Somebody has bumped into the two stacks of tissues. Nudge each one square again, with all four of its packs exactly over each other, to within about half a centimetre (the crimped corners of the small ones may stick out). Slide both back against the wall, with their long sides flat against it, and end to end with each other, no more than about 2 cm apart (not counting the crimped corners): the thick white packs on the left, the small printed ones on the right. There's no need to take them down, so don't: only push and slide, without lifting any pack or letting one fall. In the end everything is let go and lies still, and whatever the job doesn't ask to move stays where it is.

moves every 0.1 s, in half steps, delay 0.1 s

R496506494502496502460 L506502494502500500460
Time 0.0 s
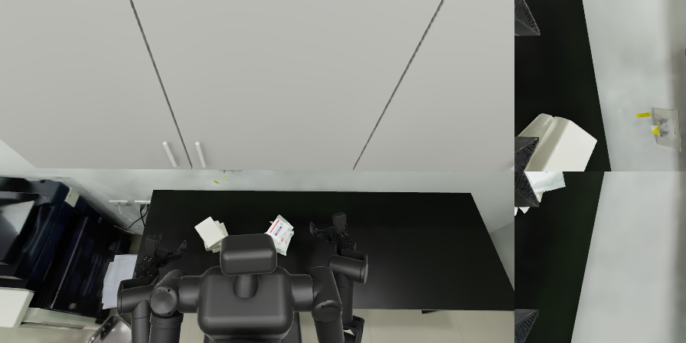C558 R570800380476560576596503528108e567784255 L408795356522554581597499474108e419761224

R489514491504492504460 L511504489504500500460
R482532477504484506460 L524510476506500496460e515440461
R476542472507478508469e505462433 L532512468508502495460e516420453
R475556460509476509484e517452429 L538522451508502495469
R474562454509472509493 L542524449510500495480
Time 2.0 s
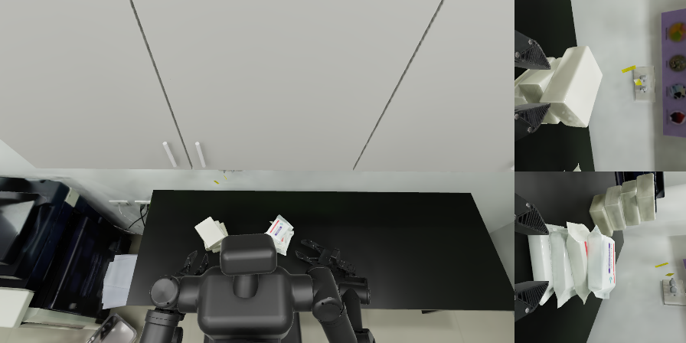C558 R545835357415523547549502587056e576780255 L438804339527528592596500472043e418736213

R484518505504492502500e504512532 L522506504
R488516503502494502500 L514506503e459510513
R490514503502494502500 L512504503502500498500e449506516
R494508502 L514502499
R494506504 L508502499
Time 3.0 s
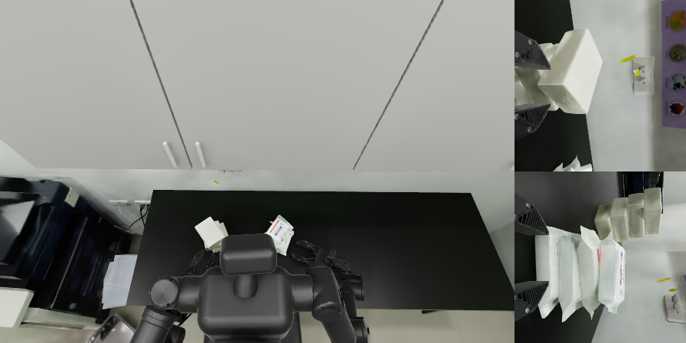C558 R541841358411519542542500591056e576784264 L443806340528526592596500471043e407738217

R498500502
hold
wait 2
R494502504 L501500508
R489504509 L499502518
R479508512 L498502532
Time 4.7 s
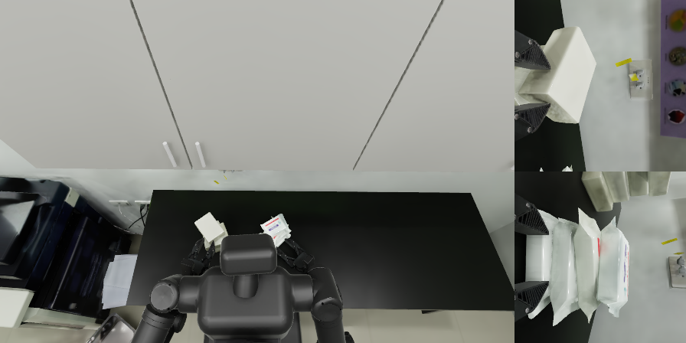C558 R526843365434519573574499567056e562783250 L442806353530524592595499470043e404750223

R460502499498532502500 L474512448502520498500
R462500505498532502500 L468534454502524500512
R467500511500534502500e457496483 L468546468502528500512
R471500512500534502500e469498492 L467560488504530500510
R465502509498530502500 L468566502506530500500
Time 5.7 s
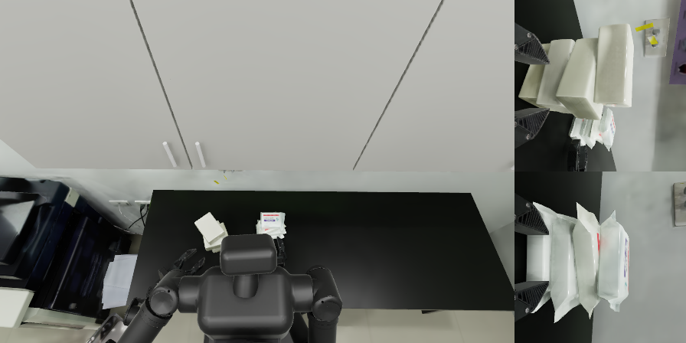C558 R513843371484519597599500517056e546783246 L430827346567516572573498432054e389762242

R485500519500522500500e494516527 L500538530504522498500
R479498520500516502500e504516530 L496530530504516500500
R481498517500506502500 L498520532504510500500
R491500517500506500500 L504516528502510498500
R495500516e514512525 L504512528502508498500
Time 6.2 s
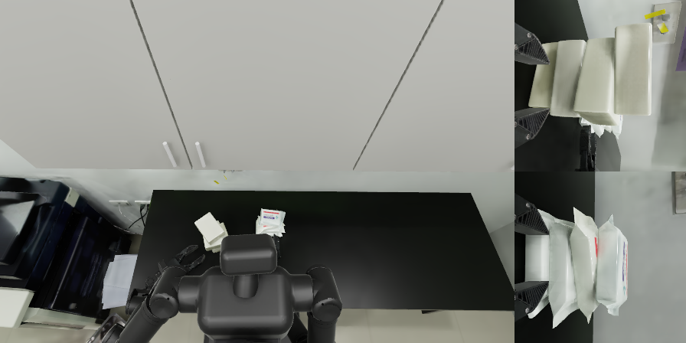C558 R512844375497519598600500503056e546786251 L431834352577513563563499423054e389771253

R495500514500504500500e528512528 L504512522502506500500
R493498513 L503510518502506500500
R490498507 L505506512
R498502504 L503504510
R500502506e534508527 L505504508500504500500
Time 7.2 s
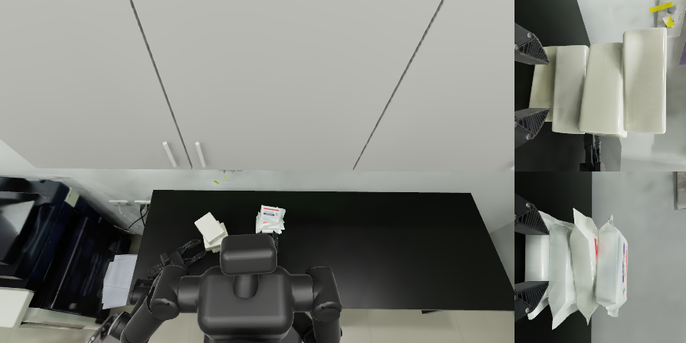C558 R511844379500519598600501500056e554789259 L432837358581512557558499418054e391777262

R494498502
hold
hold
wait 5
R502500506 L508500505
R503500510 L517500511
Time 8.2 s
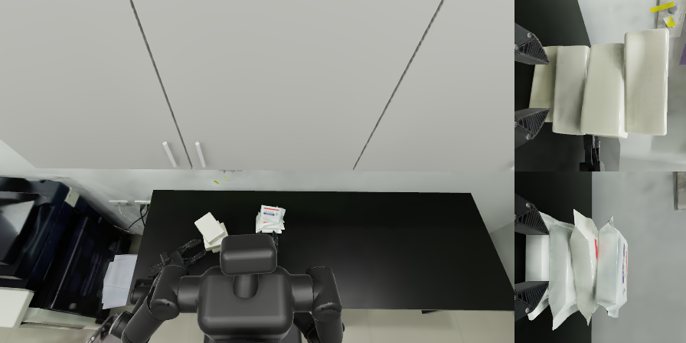C558 R511844380499519598600500501056e557789263 L432837358581512557558499418054e392778263

R501498516 L530500520
R502498522e519506533 L536500525
R502496526e521508541 L540498529
R496494528 L540498529
R496496530 L540496529
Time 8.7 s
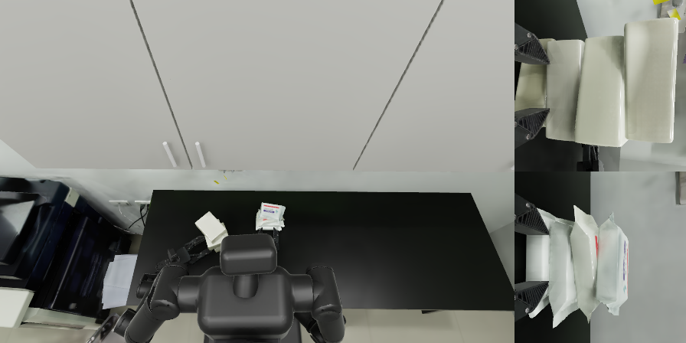C558 R511843385499519598600500501056e559790268 L441838364581512557558499418054e394780264

R501498534 L540498529
R501496536e507506540 L542498529502492500500
R503496538e509506541 L544498529502484500500
R499494538 L550498526500474500500
R499496536 L552498526498466500500
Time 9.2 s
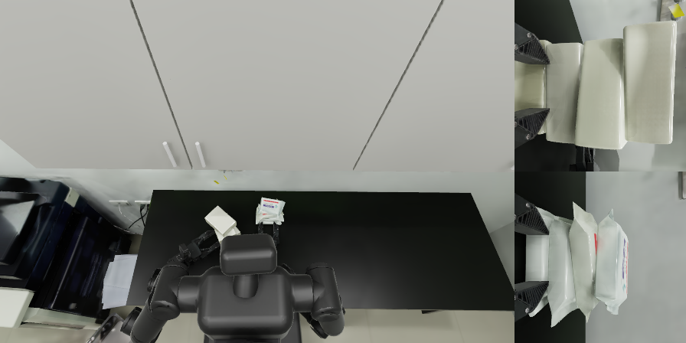C558 R512843392499519598600500501056e560791274 L450838371576512565565500424054e399783264

R501496536 L554496526500464498500
R501496538e501502538 L550498530500464498500
R501496538e503502542 L547500535500464498500
R501494538 L545496537500464498500
R501494538 L541498541500464498500
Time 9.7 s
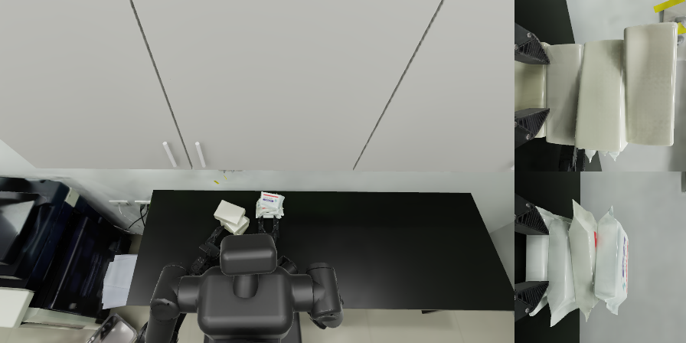C558 R512843401499519598600500501056e560792282 L462838380550512586587500450054e414786257

R501496538 L538498545500462498500e551516514
R501496538 L532498550500462500500e542518529
R501496538 L538498549500466500500
R501496536e499498540 L532498554500466498500
R501496536e501496542 L524500556500464498500e554516554
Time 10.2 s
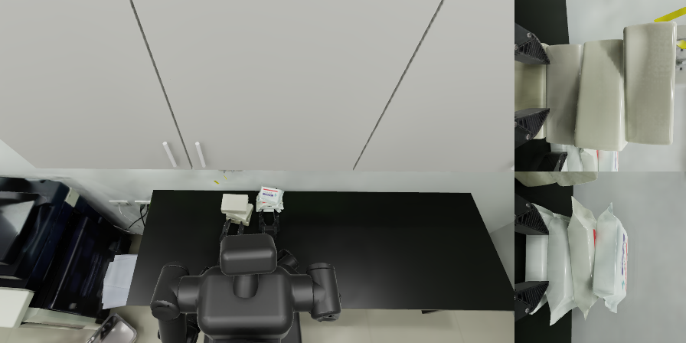C558 R513844410499520598600500501056e558792289 L471838394514512598599499486054e431791263

R499494534 L515498559500474500500e525516566
R498494528 L517498563500486502500
R496496524 L507496564500492500500
R498496524 L503498562e489508565
R500496524e498496530 L498498554e478506560
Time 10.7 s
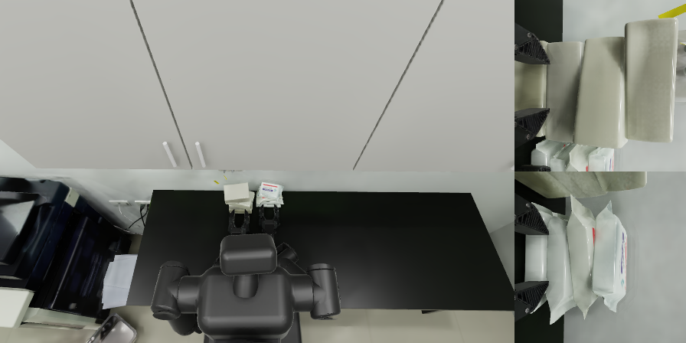C558 R513843417499519598600500501056e558792296 L473838409500512599600498501054e438794277

R498496524e498494532 L500498546
R498494524 L499498542
R500496524 L497500540
R497496518 L496500532e479498546
R497496514 L496500524e471498544
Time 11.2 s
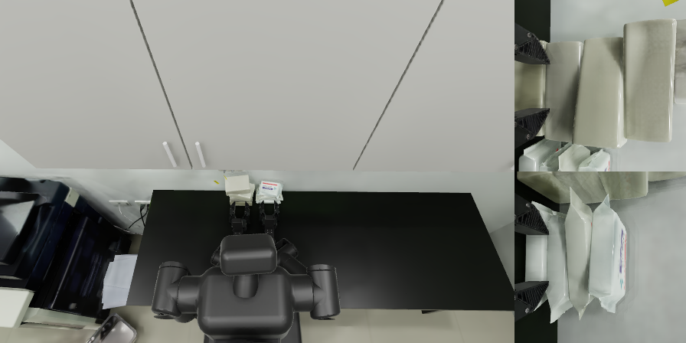C558 R513843422499519598600499501056e558791300 L473838419499512599600498501054e436794288

R497496508 L501498514
R496496506e501496514 L500496506
R498496496e507496510 L497496492
R499494488 L498496478
R498488476504502500509 L495486460502500502500
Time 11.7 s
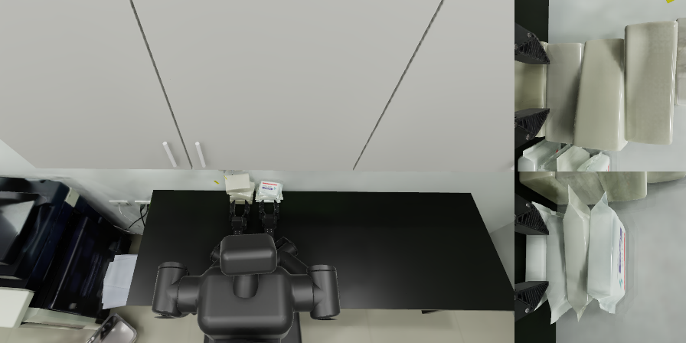C558 R513843422499519598600500501056e558791301 L473837418500512599600499500055e430794290

R500484468506502502509 L492478448e446498470
R500470472510498501507 L487448459504500502500e432494475
R506456479514498501500 L492418475510502501500
R509450489514500501500 L489408489510500499500
R507452491512500501500 L484414495506500500500
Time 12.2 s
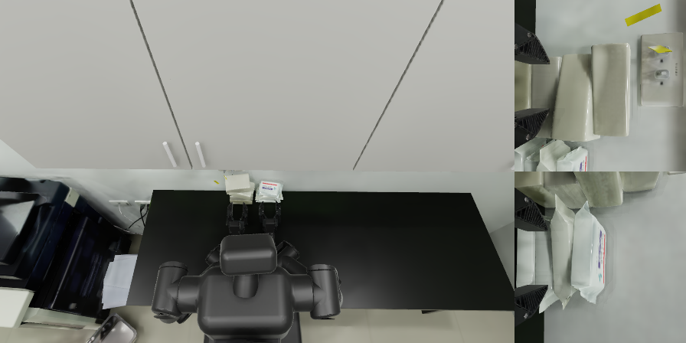C558 R514834417500509600600500500065e562791298 L471822410500507600600499500055e420793284

R506462498508500499500 L482436501
R504476500 L484458505
R502490500 L490484503e483496507
R500496498 L492494501e487496509
hold
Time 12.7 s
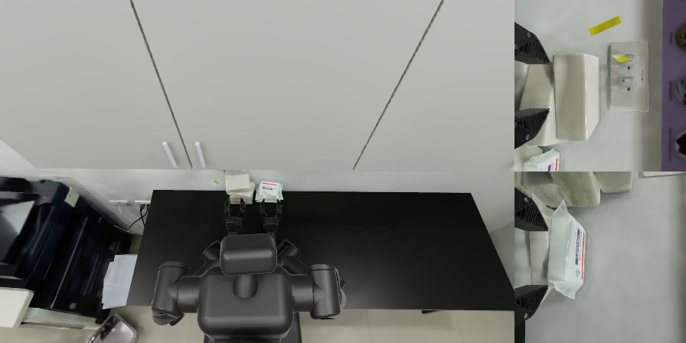C558 R515828417500506600600499501065e565790297 L469813411500506600600499500055e415792283

hold
hold
L496498500
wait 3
R496500504 L501500510
R493500509 L499500518
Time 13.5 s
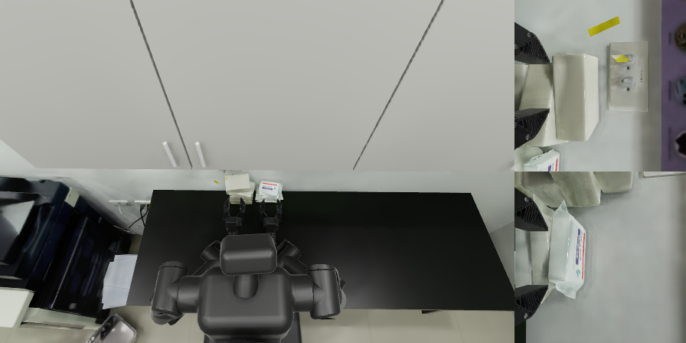C558 R515828417500506600600499500065e564790298 L468813411500505600600499500055e415792284

R489498519 L508500527
R486496527 L515500533
R492496529 L523500532
R494496529 L526502528e515502537
R498496524 L522502520e505498534
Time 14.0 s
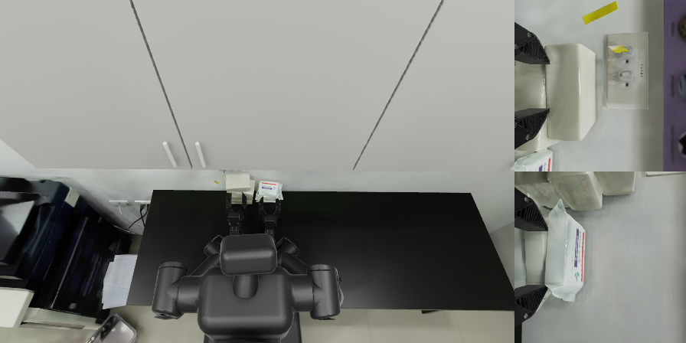C558 R514829421500506600600499500065e562790300 L471813418499505600600499501055e418793289

R498494520 L511498519
R497496512 L503500510
R496496506 L500500506
R502496498503500508500e506498506 L496500498502500494500
R505494490501500516500e510498499 L489500493501500488500
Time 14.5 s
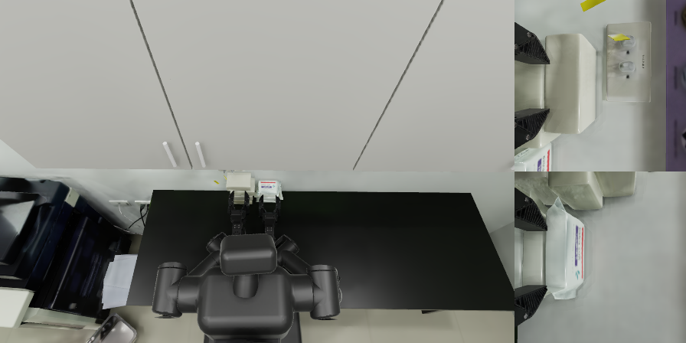C558 R514828424500506600600502500065e561790301 L474813420500505600600498500055e418793292

R515498481500500524473 L481502481500500476529
R518500473498500532473 L474504474500500468529e482498475
R524510476497502534480 L470514478499500466522e484498479
R525510486499502536493 L473516488499500464508
R526510494499504536500 L469522492497500464500
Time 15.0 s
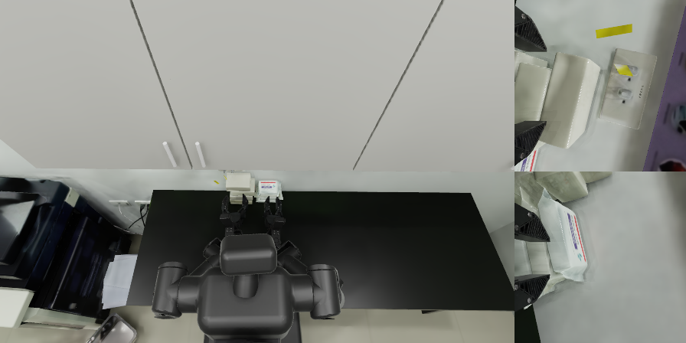C558 R519829419499506600595530499039e563791297 L468813416502504600595469500083e416792288

R524514496497504536500 L470522496499500464500
R522512496497502536500 L470522496499498464500
R524512496497502536500 L470522496497498464500
R524510498499502538500 L470520498499500464500
R524508498499504538500 L468518498499498464500
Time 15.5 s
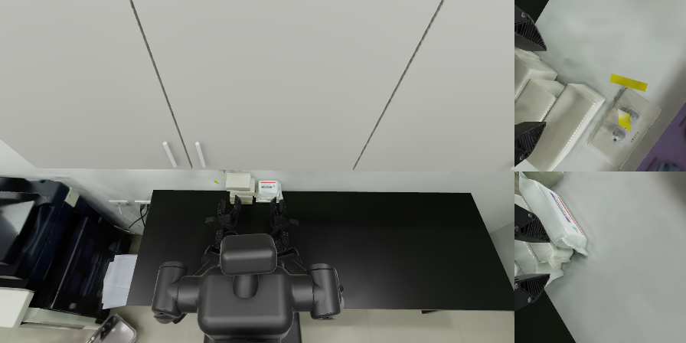C558 R526832419498509600580560496039e563791292 L460817416504503600579438499083e417793284

R522508496499504536500 L468520496499498464500e496498494
R520508498499502536500 L470518496499500464500e492498495
R524510498497502536500 L474520496499500466500
R524508498499502536500 L470516496499500466500
R526508498499504536500 L470516498499500464500
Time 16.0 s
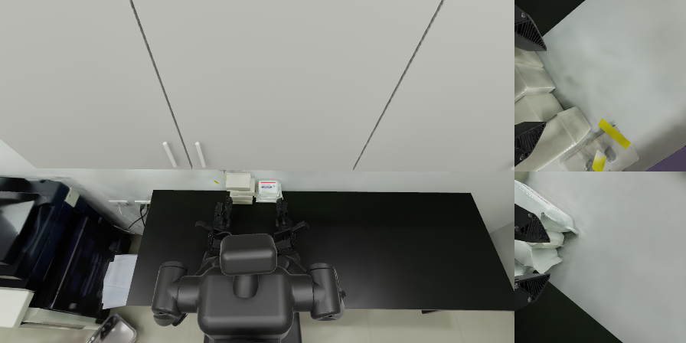C558 R531835419497510599555583493039e563791288 L453822415504503600554416500083e417793282

R526510498497504536500 L470516498499500464500
R522506502499502536500 L474514500499498464500
R521506506499502536500 L478512504499498464500
R511502513499504534500 L489506511501500466500e497500508
R505498516500504528500 L495502514502500472500e495500514
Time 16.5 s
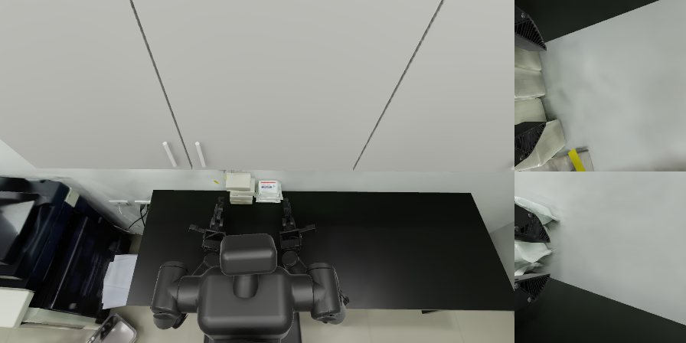C558 R536838420496512599524596489039e565791286 L447825416504502600522402501083e417792280

R497496514500502522500e505498512 L501498516500500480500
R497496514499500518500e509498513 L505498512501500484500
R495490516501500516500 L503498512501500484500
R499492514501502516500 L501500512501500484500
R497494514501502516500 L499498512501500484500
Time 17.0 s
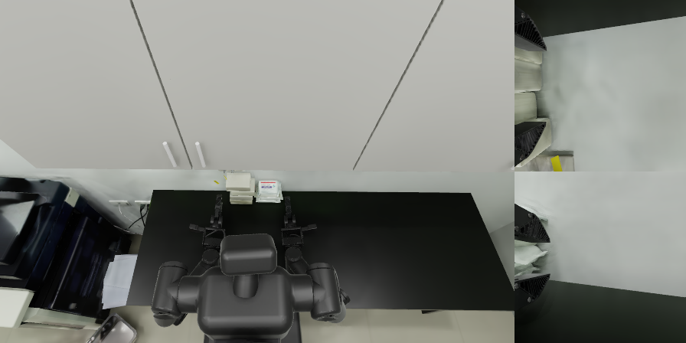C558 R536838422496512599508599488039e565791287 L448825419505501600507400500083e417793282

R497494514501500514500 L499500510501500486500e491498513
R499496508501500508500 L498498506502500494500e489498511
R500496504
R498496502
R498498502
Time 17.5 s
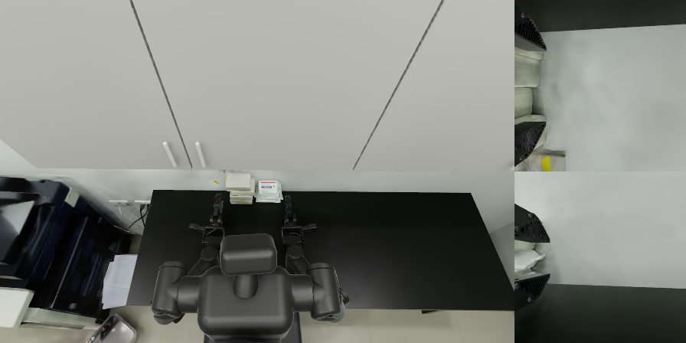C558 R535837424495512599501599488039e565791288 L447825421505500600500400500083e417792285

R498498502
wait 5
R500500506 L501500508
R499500512 L503500518
R496498522 L507500534
R494498529 L511500545
R492498531 L510498549
R492500531 L510496549
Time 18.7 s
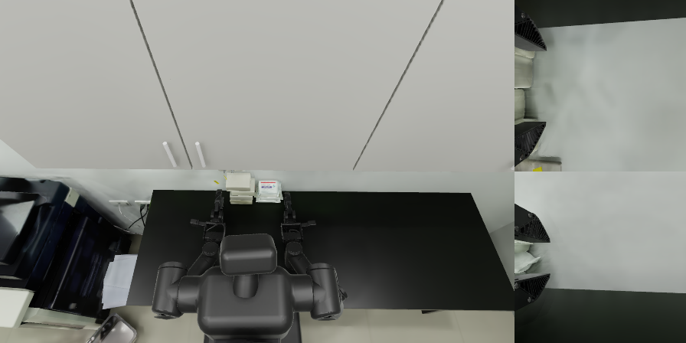C558 R535837429495511599501599489039e563791293 L448825429505500600500400500083e418792292

R492500531e499496536 L512498549e506494552
R490498531e501494538 L514498547e506492554
R484496527 L519496539
R478496524 L520498529
R469498514 L527498516
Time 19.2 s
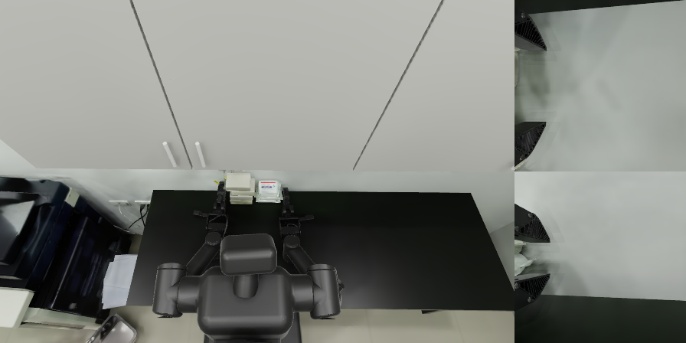C558 R532837436495512599500599488039e561791300 L451825439505500600500400500083e421791302

R467498509 L525498508
R468502502 L524500504
R468502502 L522500504e499496518
R468502502e493496519 L522498504e497494518
R468500502e496496520 L524496504
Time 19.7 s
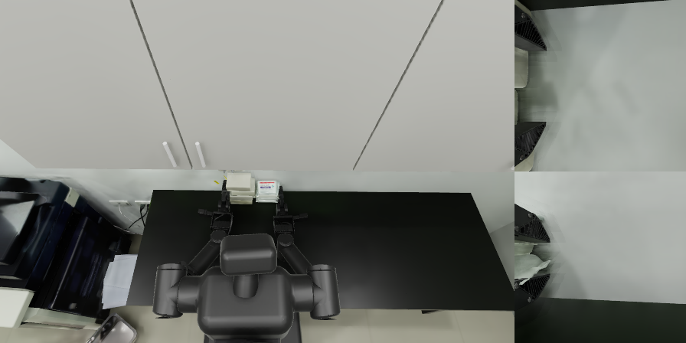C558 R525837437496512599500599488039e556791302 L456825441504500600499400500083e424791305

R472496504 L520500502
R480498504 L518500501
R486500501 L514498501
R494500500 L508500501e495498508
R502498500 L500500500e486496507
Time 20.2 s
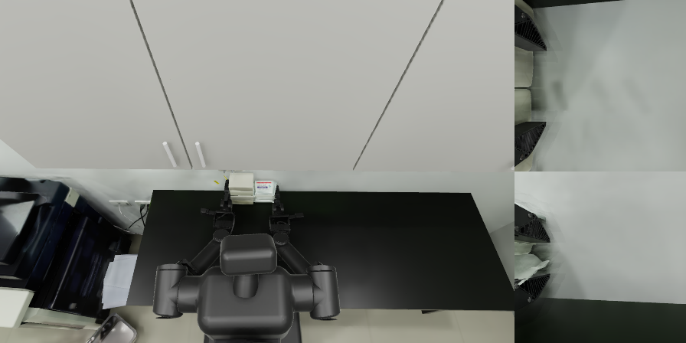C558 R521837438496512599500599488039e555790305 L458825441504500600500400500083e424791307

R508498499 L494498500
R520496494 L481496491
R531494490e540494495 L473496482
R532478471e554494478 L475502456
R523456460 L481502435
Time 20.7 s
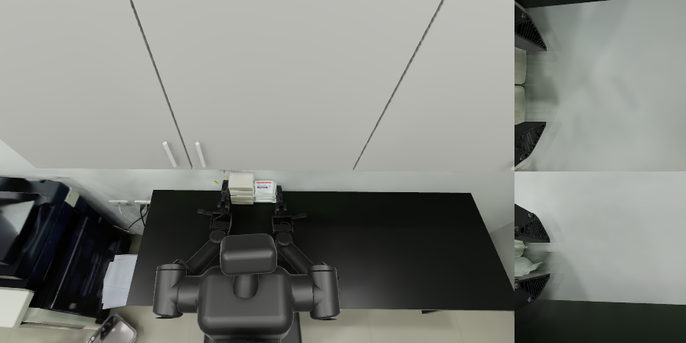C558 R526834436496512599500599488039e561790303 L454824437505499600500400499083e419790303

R511468463 L490504447
R511474457500500500540 L490498451498500498524
R510464447498500498540 L492484442498498498524
R510460441498498500540 L491486434498500498519
R508456427500498500540 L492468426500500498508
